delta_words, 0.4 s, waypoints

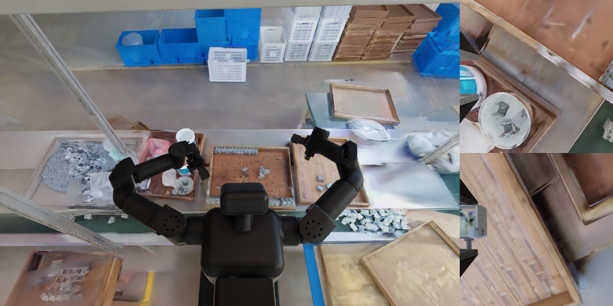R 466 1137 743, 15 97 21, 49 -26 83, 47. L -218 1083 617, -11 99 12, -85 -3 -53, 38. Camera 1274, -2 83 56, 100 2 0

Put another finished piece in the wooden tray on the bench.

R right 68 down 85 near 25 tipright 4 close 11
